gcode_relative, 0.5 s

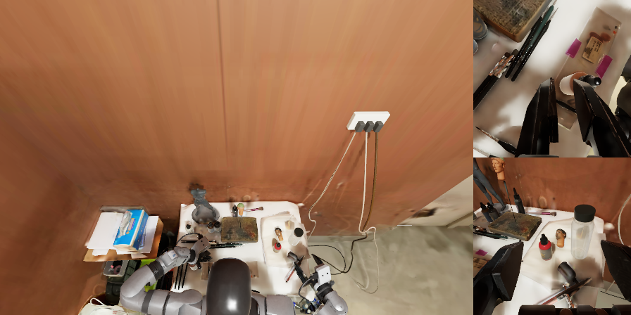R 171 -281 184, 90 37 -25, 37 -93 -6, 80. L 209 116 100, 20 -62 -76, -83 -52 20, 17. Camera -54 -10 1087, 65 1 -76, 1 -100 0

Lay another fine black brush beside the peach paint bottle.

T2 G91 G1 X18.9 Y-15.3 Z-15.3 A1.1 B-2.4 C-9.4 S18.3
